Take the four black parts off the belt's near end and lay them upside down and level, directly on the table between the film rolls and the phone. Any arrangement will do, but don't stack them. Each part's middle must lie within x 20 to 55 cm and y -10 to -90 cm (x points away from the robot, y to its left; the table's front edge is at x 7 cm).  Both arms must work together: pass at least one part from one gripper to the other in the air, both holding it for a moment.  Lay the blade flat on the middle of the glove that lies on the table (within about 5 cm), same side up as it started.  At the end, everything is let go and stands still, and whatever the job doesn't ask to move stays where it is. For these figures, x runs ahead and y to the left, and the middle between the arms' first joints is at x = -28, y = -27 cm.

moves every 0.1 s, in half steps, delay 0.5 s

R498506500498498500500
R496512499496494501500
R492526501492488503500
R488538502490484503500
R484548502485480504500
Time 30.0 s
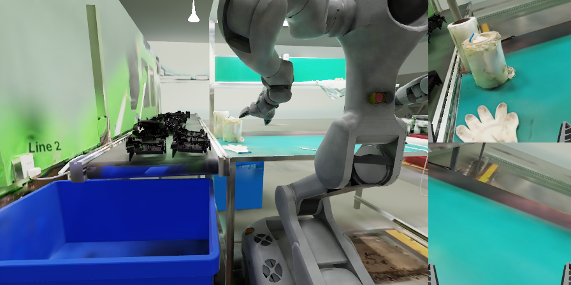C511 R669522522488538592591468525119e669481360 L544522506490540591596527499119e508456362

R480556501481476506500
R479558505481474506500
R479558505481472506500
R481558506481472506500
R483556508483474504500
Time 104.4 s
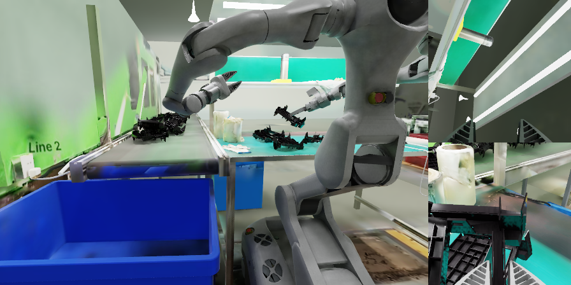C511 R620524601431547555560497580015e722476483 L526470517562461569454412491041e491456402

R553516543494518485490
R553518543494516485490
R551518543494516485490
R555516545494516485490
R553516543494516485490
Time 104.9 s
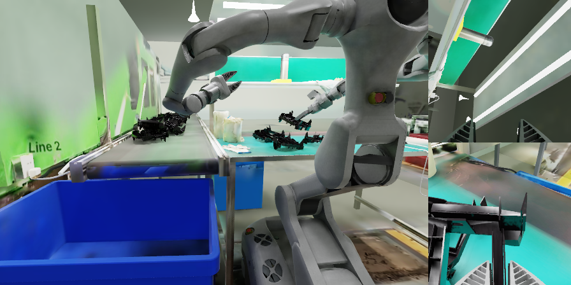C511 R635533612448561560572493569015e718474488 L526470517562461568454412491041e491456402

R553516543494516485490e452498532
R547518540494516487490e448500530
R538522535493514489490
R529524528497510492490
R520522521499508494490
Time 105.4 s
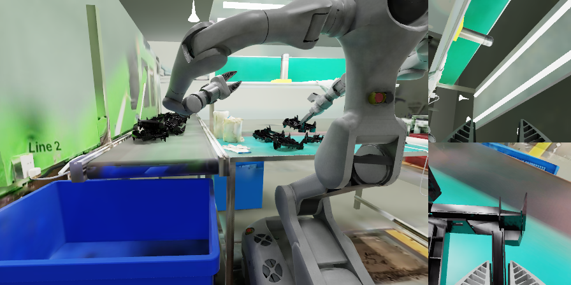C511 R650540621466571562580487559015e711472495 L526470517562461568454412491041e491456402

R512514514499504496490
R505512511
R501514510
R501518506
R502516502500502500490
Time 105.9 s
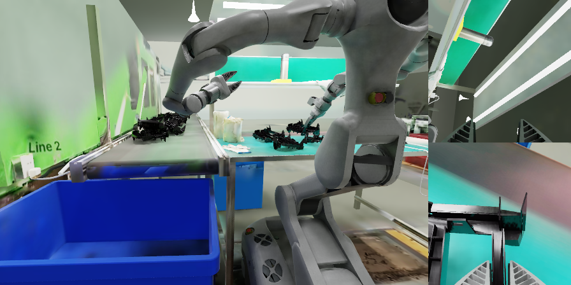C511 R661547629481577561584481550015e700472501 L526470517562461568454412491041e491456402

R502514502
R502512502
R502512502
R502512500
R500510500
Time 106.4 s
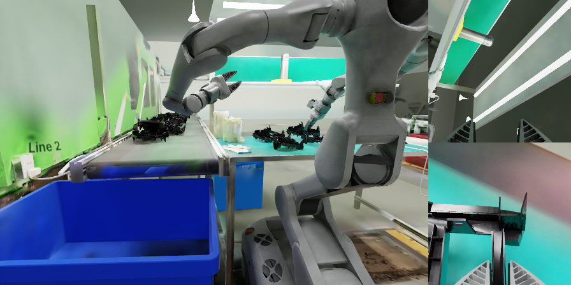C511 R662551631483578561585480549015e696473502 L526470517562461568454412491041e491456402

R502510502
R502510502
R500506500
hold
hold
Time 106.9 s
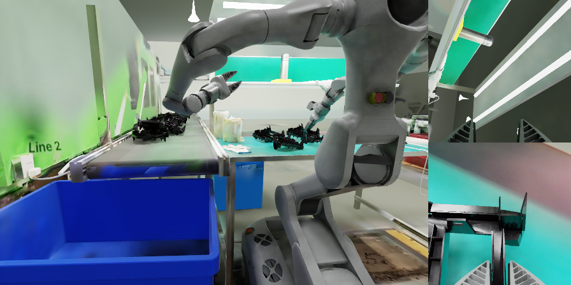C511 R662554631483578561585480549015e695474502 L526470517562461568454412491041e491456402

hold
R502500502500500500525
R502500502500500500525
R500498502500500500521
R500498500
